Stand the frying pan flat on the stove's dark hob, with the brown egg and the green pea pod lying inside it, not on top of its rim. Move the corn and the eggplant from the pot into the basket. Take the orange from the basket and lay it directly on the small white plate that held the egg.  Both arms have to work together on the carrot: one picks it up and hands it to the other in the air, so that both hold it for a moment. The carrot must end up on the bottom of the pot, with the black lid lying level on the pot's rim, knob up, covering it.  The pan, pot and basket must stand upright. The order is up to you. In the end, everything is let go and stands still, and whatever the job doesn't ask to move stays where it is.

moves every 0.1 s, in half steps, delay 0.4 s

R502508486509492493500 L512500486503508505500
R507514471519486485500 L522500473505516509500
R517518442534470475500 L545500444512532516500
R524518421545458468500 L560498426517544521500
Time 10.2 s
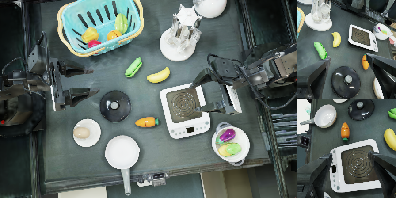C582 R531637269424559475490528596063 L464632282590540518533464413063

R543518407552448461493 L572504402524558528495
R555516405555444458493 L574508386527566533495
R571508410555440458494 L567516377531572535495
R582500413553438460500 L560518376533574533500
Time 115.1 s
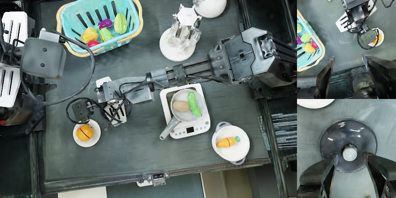C582 R469671268482598495465499594043 L451601278525597503487506401047

R504514499
R502508498
R500504498
R502504498
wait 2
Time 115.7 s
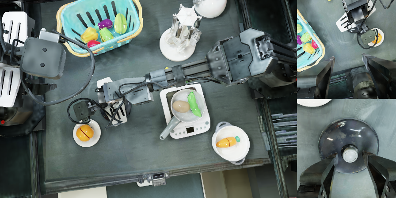C582 R469673268484598495465499594043 L451601278525597503487506401047

hold
R500500500500500502460
R500500498500500502460
R502498498500500500471
R502496498500500500475
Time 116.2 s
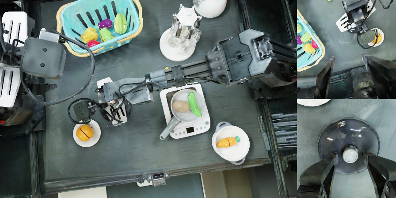C582 R469674268484599495465499594043 L451601278525597503487506401047

R502498498500500500475
R502498500500500500475
hold
hold
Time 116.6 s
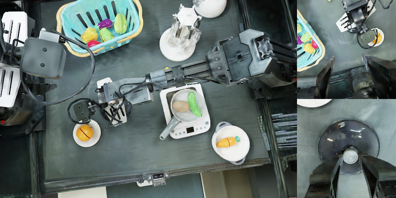C582 R469674268483598495465499594026 L451601278525597503487506401047

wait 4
R498472500
R496444497
R495404495
R491376493497500508490
R538380477497500508490
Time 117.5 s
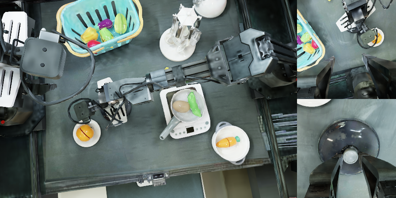C582 R470674268484599495465499594026 L451601278525597503487506401047

R588400467
R626432459
R640458457
R645476462
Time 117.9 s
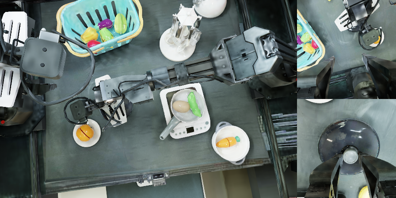C582 R473660268486599495466500594026 L451601278525597503487506401047

R643482465502502502490
R643484465
R643486463
R645488464
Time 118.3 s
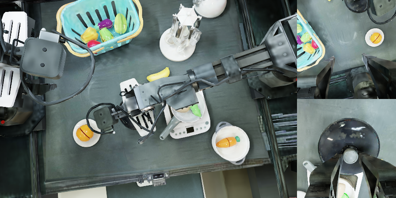C582 R497651260484599494466500594026 L451601278525597503487506401047

R645490464
R647490462
R648492460
R647494462
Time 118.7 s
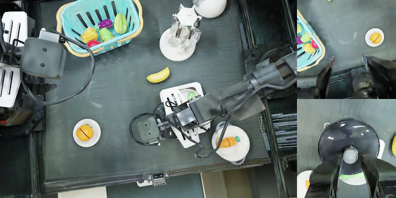C582 R524647253484598494467500595026 L451601278525597503487506401047

R647496464502500500490
R639504463
R633512462
R585534471506498499490
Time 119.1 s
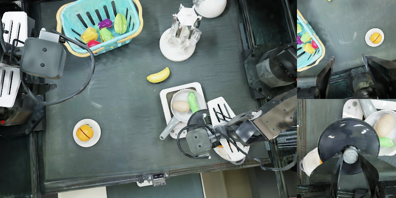C582 R551644246483598493468501595026 L451601278525597503487506401047

R543550480506498499490
R507542493
R496530497
R496520499506498499490
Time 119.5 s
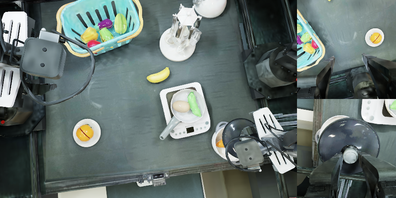C582 R575644239482598492468501595026 L451601278525597503487506401047

R496518499506498499490
R496516499
R496516499
R496512499
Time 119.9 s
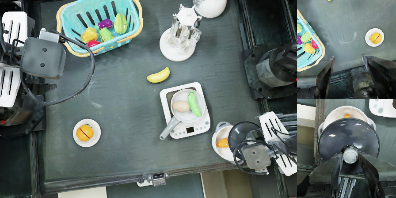C582 R576647238482598492468501595026 L451601278525597503487506401047

R498508500
hold
hold
hold
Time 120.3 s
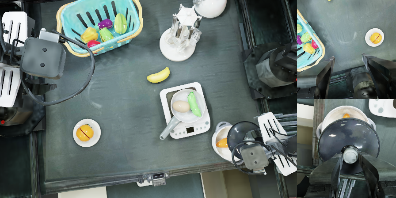C582 R576649238482598495468499595026 L451601278525597503487506401047

hold
R480508487498500502490
R461516476497502504490
R463528478
R469536489
R483536495
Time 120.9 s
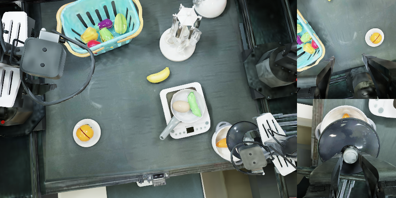C582 R576650238482598495467499595026 L451601278525597503487506401047

R492538501
R497526504502500500490
R501514506
R501506506
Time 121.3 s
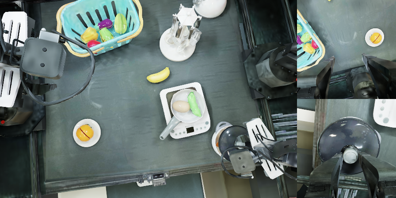C582 R571656235481598494468500595026 L451601278525597503487506401047

R501504506
R501504504
R501504506
R501502504
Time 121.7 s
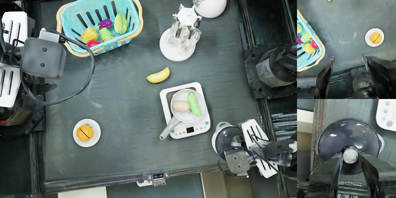C582 R570658235480598494467499594026 L451601278525597503487506401047

hold
hold
R500500502500500500516
R500500500500500500516
R500500500500500500513
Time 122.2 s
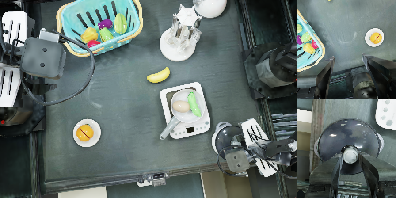C582 R570659235481598495467499595026 L451601278525597503487506401047

hold
hold
hold
R502482500
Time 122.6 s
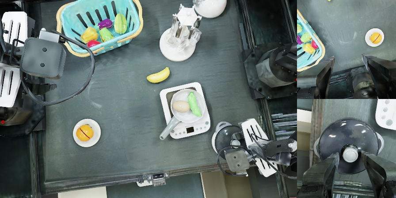C582 R570659235481598495468499595040 L451601278525597503487506401047

R504464503
R504436499
R501414492
R500398490
R500390488
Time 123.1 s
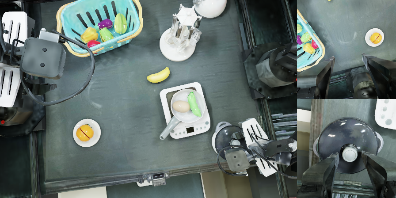C582 R571658236481598496468497595040 L451601278525597503487506401047

R500406490
R502426490
R502454488
R502472488
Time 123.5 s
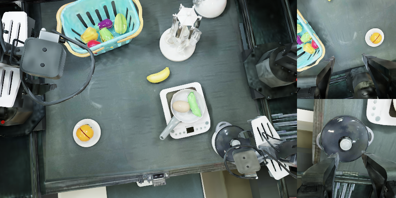C582 R571644237481598497469497595040 L451601278525597503487506401047

R502482490
R502484490
R500486490
R501490492
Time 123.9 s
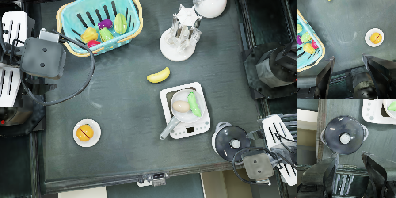C582 R571636237481598497470497595040 L451601278525597503487506401047

R499492494
R501496496
hold
hold
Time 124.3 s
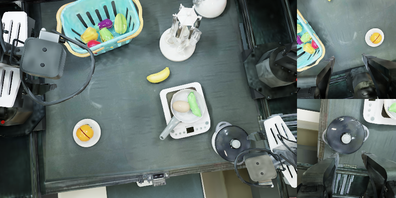C582 R571635236481598496468498595040 L451601278525597503487506401047

hold
hold
hold
hold
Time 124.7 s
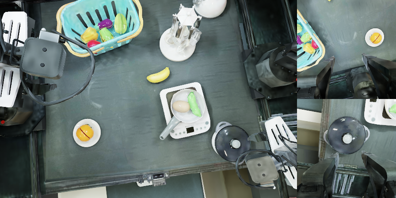C582 R571634235481598495468499595040 L451601278525597503487506401048

hold
hold
hold
hold
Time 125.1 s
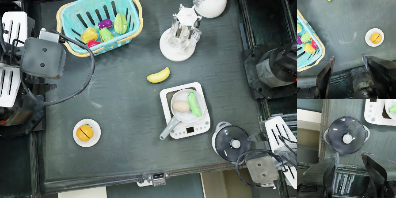C582 R571634235481598495468499595040 L451601278525597503487506401048

hold
hold
hold
hold
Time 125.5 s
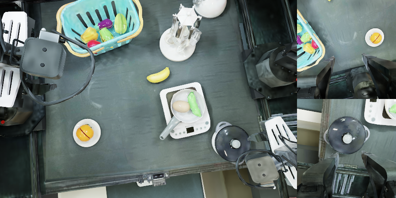C582 R571634235481598495468499595040 L451601278525597503487506401048

done
